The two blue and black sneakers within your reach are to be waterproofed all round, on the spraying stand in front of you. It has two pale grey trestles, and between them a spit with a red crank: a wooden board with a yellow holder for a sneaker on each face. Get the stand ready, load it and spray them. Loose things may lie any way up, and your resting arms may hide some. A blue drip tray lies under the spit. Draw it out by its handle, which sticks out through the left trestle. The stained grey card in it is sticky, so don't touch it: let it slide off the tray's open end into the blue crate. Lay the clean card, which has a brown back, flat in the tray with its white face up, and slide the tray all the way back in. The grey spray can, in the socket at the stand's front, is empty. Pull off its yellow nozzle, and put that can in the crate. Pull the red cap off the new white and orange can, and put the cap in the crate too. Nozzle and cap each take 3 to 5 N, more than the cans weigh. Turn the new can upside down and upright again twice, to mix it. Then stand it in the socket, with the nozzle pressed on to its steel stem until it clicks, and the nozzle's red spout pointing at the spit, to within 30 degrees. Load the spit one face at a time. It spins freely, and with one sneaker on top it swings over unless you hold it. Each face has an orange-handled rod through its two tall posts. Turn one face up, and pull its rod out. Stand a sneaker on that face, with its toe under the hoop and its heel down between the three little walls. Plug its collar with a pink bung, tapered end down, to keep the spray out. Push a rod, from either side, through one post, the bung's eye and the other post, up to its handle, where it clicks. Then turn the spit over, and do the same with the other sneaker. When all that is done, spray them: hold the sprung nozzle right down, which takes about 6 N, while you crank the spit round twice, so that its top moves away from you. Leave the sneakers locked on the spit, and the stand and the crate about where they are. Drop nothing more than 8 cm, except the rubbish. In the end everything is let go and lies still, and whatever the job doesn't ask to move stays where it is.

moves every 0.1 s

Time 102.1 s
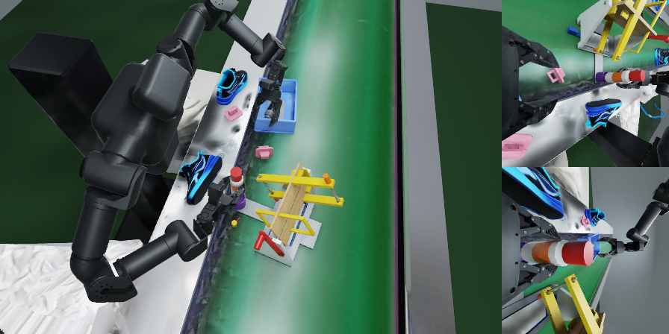C558 R479763400542533584589501455052e382715303 L504758464471575441411502545071e456670533

R501498485 L481482448489500505500
R501498495 L481483448490500505500
R500497501 L480483448490500505500
R501497501 L480483448489500506500
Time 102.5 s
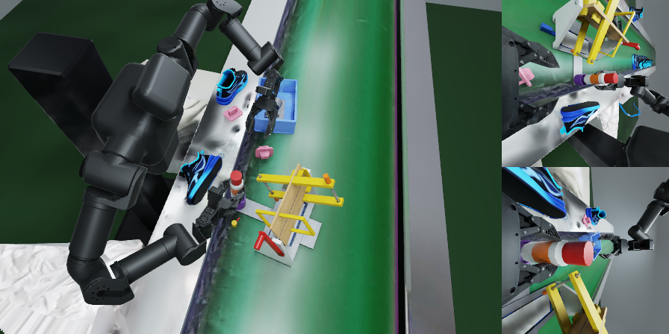C558 R479763398543534584589501454052e381713301 L497751443467563429410502543071e458670532

R501497500 L479484449489501506500
R501497500 L479484450490501506500
R501498500 L478483449490501506500
R500498500 L479484449489500506500
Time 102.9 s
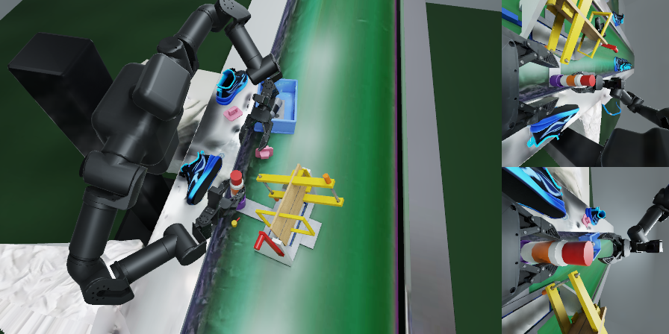C558 R479763398543534584589501454052e381713301 L490744423464549420409501542071e465670529

R500498500 L479484451490500505500
R501498500 L479485454490501505500
R501497500 L483488464492501504500
R501497500 L487492475495501504500
